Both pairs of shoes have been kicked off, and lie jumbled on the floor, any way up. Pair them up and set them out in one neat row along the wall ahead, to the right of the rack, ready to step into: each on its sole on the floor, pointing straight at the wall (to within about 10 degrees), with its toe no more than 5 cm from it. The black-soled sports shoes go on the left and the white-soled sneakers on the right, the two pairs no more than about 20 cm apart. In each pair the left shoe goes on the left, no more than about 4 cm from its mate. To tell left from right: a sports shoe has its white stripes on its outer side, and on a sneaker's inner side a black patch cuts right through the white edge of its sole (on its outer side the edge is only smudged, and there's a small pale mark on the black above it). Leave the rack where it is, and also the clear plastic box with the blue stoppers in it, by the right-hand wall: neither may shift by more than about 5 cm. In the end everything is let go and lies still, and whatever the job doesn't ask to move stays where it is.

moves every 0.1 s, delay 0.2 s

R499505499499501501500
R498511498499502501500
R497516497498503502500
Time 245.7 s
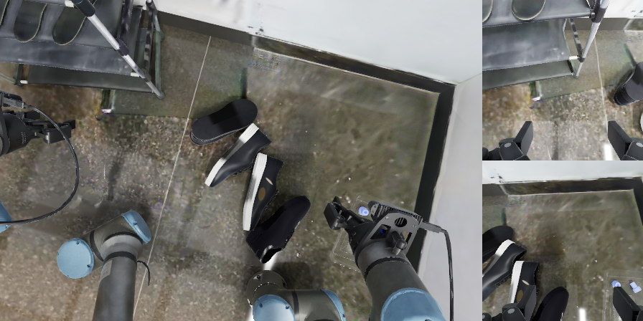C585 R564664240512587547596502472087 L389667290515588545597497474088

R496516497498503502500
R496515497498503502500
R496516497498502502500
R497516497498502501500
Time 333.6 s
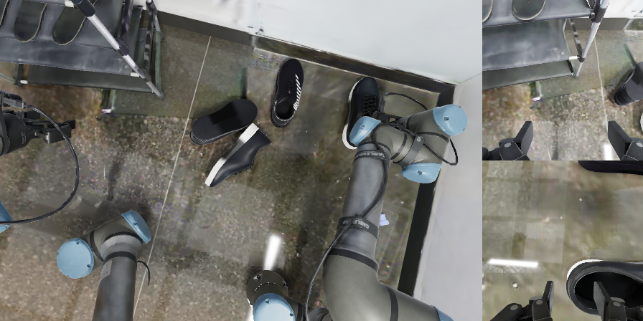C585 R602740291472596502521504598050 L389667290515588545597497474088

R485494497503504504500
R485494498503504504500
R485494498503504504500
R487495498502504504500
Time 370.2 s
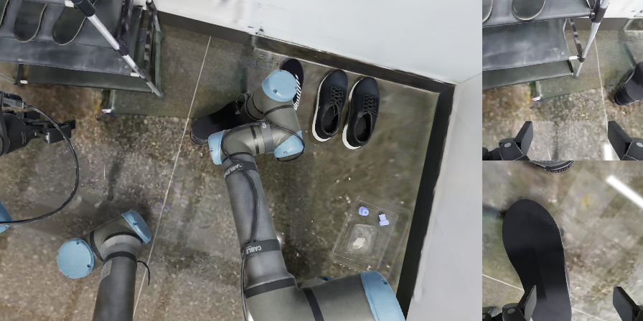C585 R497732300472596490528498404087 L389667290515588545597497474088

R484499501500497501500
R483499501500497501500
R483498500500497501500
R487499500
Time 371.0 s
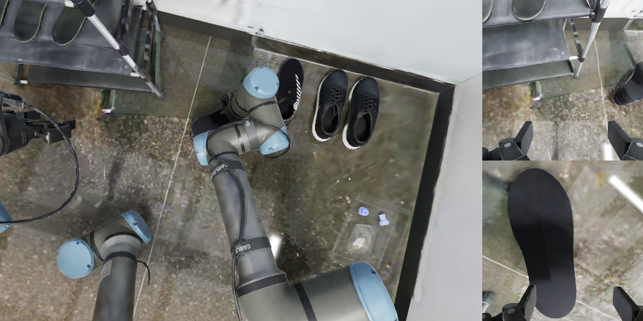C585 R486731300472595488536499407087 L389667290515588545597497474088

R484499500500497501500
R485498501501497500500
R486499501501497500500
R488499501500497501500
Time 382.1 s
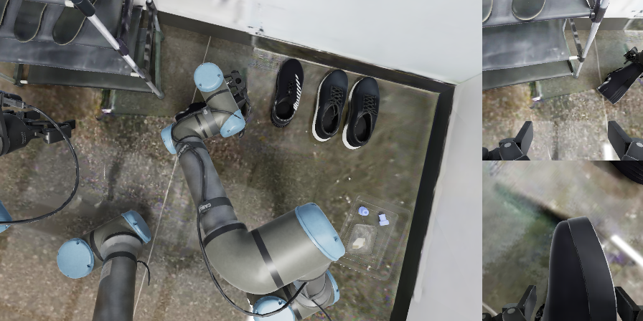C585 R483757325510599505543500410087 L389667290515588545597497474088

hold
hold
hold
R500499500500500500460
R500499500500500500460
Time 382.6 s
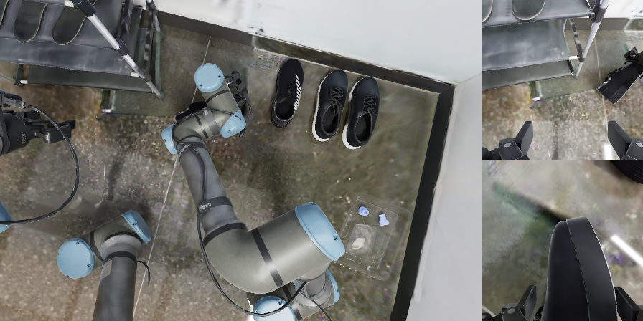C585 R483757324510599504543500410087 L389667290515588545597497474088

R500499500500500500460
R500500500500500500460
R500500499499500500460
R500500499500500500460
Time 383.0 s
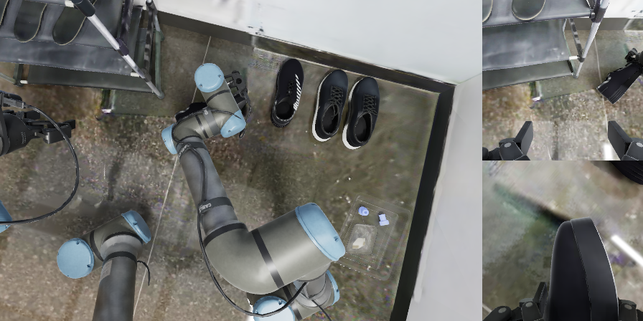C585 R483757324510599505543500410065 L389667290515588545597497474088

R500500500500500500460
R500501501
hold
hold
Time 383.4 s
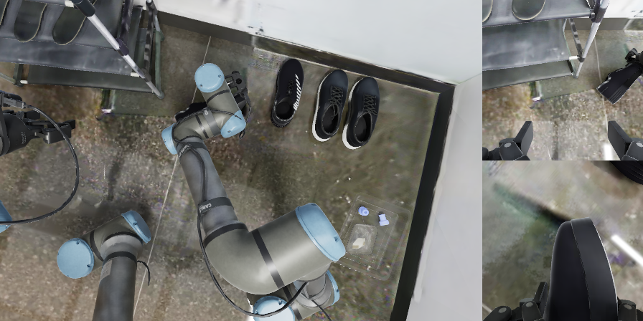C585 R483757324510599505543500410065 L389667290515588545597497474088

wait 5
R500499499
R500497499499499500490
R502493498499495500490
R502489497500492500490
R504488496501487501490
R505489494501484501490
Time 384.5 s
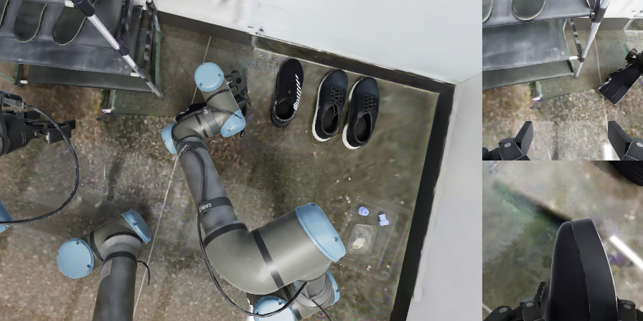C585 R484756324510599504547499412064 L389667290515588545597497474088

R505492493501481501490
R505494492501481501490
R505496492501481501490
R504496492500482501490
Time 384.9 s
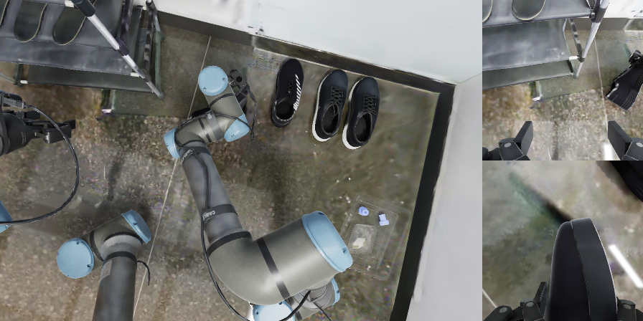C585 R485753321508599506564500423064 L389667290515588545597497474088

R502496495500487501490
R501497495500489501490
R501498495501490501490
R502498494501488501490
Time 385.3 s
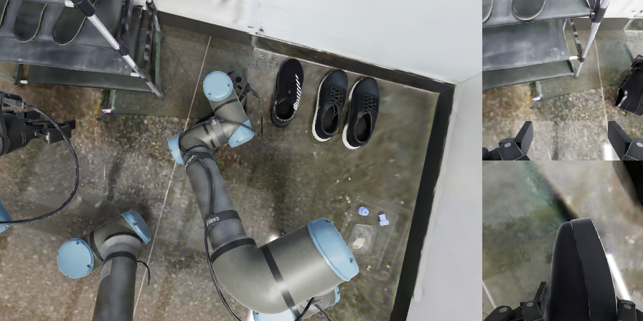C585 R487753319506600508578500438064 L389667290515588545597497474088

R501497496501492501490
R501498496500493500490
R500499496500494500490
R500500496500493500490
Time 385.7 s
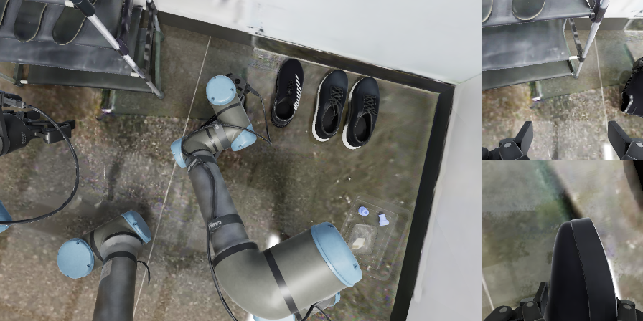C585 R487753317504600509585501448064 L389667290515588545597497474088

R499499497501494501490
R499499497501494501490
R500499497501495501490
R500500498500496500490
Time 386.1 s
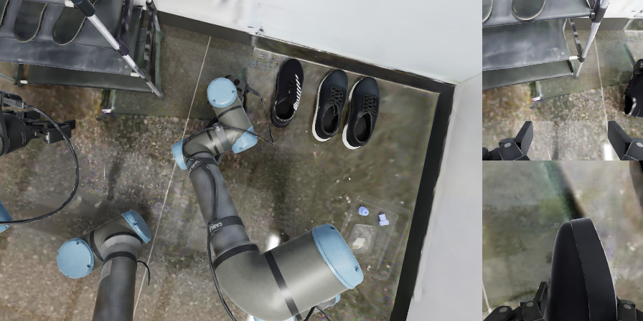C585 R487754315504600509589501455064 L389667290515588545597497474088

hold
R500500499500498500490
R499501499501498501490
R499502499501497501490
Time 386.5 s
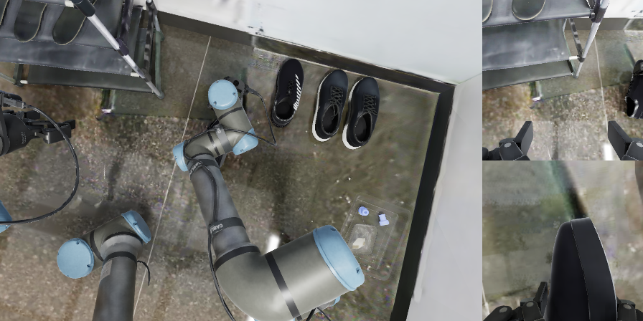C585 R488754314503600509591501459064 L389667290515588545597497474088

R499501499
R500500499500498500490
R500500499500498500490
R500500500
